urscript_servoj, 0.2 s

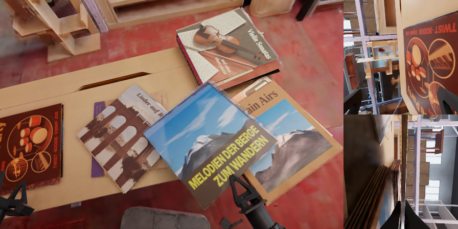R joints 42 -26 -5 107 78 27 -24, 344 -265 91, 83 56 -7, 6 4 100, 4. L joints -50 -2 28 -119 -75 -19 -3, 267 434 114, 96 10 -27, -27 -2 -96, 90. Camera 280 -152 725, 37 14 -92, 11 -99 -10
servoj([0.7342, -0.4579, -0.0854, 1.8686, 1.3672, 0.4765, -0.4237]) # right
rq_move(244) # right
servoj([-0.8778, -0.0286, 0.4970, -2.0745, -1.3074, -0.3399, -0.0538]) # left
rq_move(1) # left

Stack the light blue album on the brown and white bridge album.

servoj([0.7118, -0.4287, -0.0402, 1.8968, 1.3843, 0.4507, -0.4244]) # right
rq_move(255) # right
